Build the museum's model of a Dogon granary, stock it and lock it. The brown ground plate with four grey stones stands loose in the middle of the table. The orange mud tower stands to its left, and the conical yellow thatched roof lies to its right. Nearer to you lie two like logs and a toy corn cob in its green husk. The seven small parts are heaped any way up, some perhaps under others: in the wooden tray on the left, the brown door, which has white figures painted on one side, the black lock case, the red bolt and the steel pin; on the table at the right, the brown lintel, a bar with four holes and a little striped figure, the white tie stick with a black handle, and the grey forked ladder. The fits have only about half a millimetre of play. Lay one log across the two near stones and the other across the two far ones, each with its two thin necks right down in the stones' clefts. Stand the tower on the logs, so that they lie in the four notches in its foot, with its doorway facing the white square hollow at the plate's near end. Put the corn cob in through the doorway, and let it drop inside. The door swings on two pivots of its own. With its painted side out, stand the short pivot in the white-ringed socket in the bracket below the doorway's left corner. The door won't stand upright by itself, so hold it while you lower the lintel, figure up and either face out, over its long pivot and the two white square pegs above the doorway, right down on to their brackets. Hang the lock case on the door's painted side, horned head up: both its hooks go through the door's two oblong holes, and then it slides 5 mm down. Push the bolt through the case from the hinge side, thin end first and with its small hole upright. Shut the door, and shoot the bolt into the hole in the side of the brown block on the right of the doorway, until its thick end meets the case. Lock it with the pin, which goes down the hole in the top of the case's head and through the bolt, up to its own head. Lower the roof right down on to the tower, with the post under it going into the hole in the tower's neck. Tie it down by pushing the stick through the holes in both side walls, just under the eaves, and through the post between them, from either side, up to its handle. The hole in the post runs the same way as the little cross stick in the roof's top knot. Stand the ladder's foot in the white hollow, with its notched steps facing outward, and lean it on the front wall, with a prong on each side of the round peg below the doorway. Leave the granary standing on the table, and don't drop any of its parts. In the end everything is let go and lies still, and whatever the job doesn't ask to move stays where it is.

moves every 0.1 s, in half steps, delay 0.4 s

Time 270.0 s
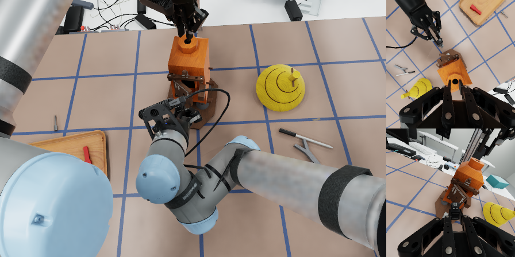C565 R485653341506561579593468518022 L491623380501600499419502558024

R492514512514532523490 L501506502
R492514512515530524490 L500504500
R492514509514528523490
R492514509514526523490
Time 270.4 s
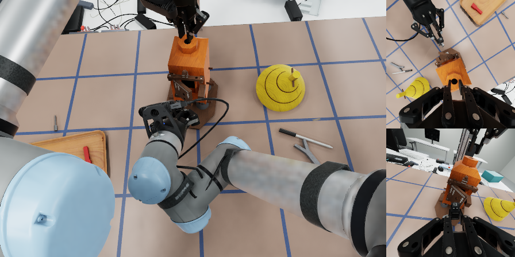C565 R484655342510558581597476504022 L491625381500600500417500556024

R494514508514524520490
R496512508511520517490
R501510507509516514490
R504508507508512509490
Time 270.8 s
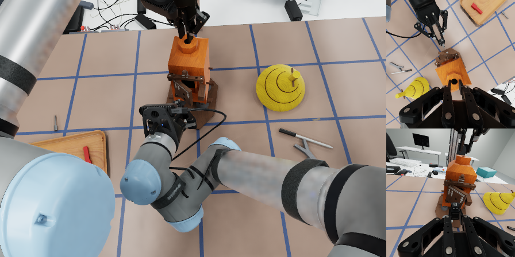C565 R483656344516554583599486491022 L491626381500600500417500556024

R505508506505510506490
R507506505504508505490
R507506505504506505490
R505506503504506505490
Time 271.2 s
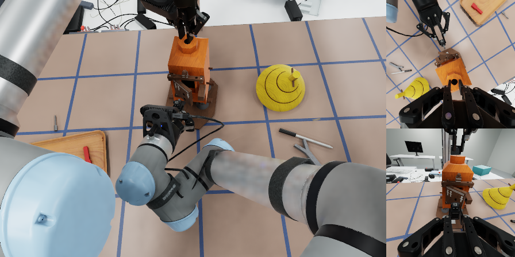C565 R483657345519551584598494482022 L491626381500600500417500556024

R507506505504506505490
R507506505504506505490
R507506505504506505490
R507506505504504505490
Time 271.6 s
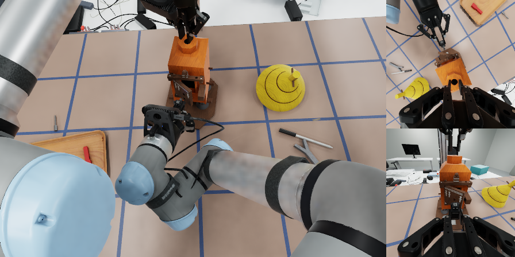C565 R483658345521550584598496478022 L491626381500600500417500556024

R507506505502504506490
R507506505502504506490
R508506504501506504490
R507506502
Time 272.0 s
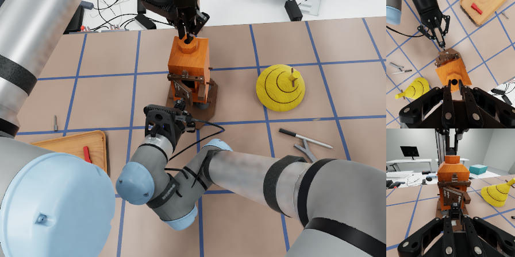C565 R484658346522549584597498476022 L491626381500600500417500556024

R504506502
R504506502
R501504502
hold
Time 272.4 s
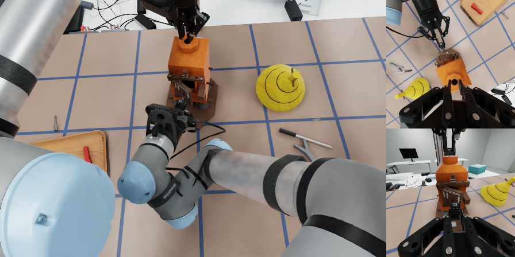C565 R485658347522549585597501474022 L491626381500600500417500556024

hold
hold
hold
hold
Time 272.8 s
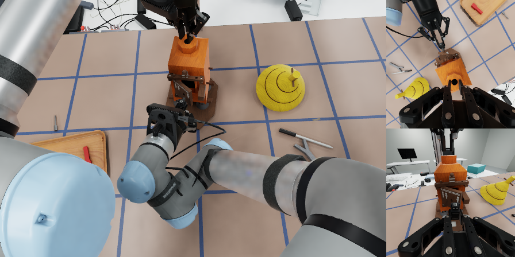C565 R485659347523549584596501473022 L491626381500600500417500556024

hold
L501504502
L501506502
L501506502
L501510502
L501512502
L501514502
L501514502
L503514500
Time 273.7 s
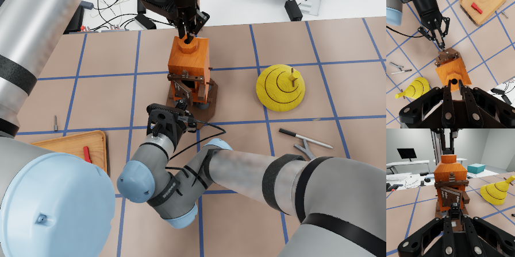C565 R485659347523549584596501473022 L491626381500600500417500556024

L502514499
L502514499
L502514499
L502514499
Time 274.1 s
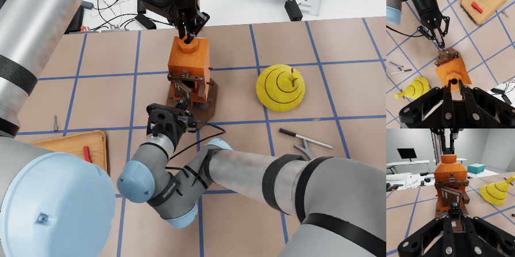C565 R485659347523549584596501473022 L491626381500600501417500556024

L503514500
L503512500
L503514500
L503514500
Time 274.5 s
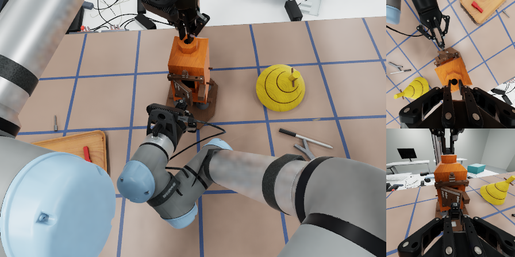C565 R485659347523549584596501473022 L491627382500600501417500556024

L502514499
L502514499
L502512499
L502510499
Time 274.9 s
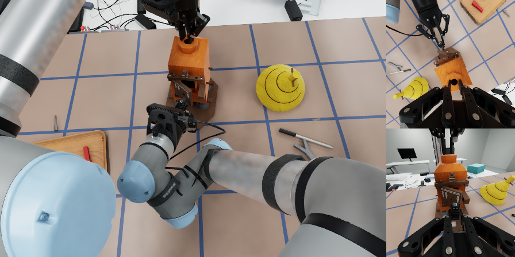C565 R485659347523549584596501473022 L491628382500600501417500556024

L502510499
L502510496
L502510496
L502510496
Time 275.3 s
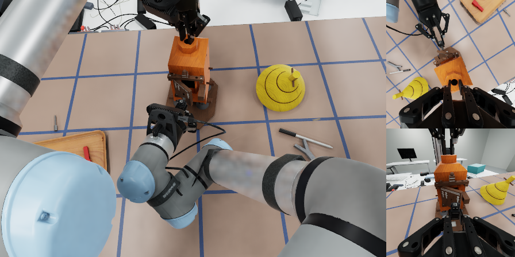C565 R485659347523549584596501473022 L491629382500600501417500556024

L502510496
L502510496
R500502500 L500510497
R501504502 L500510497
R501504502 L500510497
R501504502 L500510497
R501504502 L500510497
R503504500499498498490 L500510497
R504506502499494498490 L500510497
R506504501499492498490 L500510497
R507504502499490498490 L500510497
R507502502500490500490 L500510497
R507498502500490500490 L500510497
R505496503500490500490 L500510497
R505494503500490500490 L500510497
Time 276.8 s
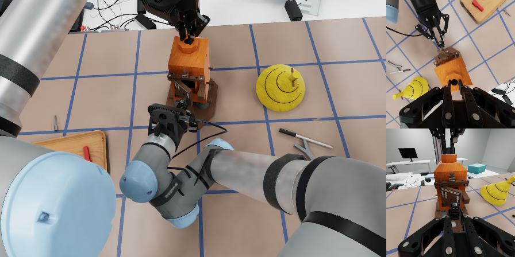C565 R486659347522549584597501475022 L491629382500600501417500556024

R504494505500492500490 L500510497
R504494505501492502490 L500510497
R505494506501492502490 L500510497
R504494507501494502490 L500510497
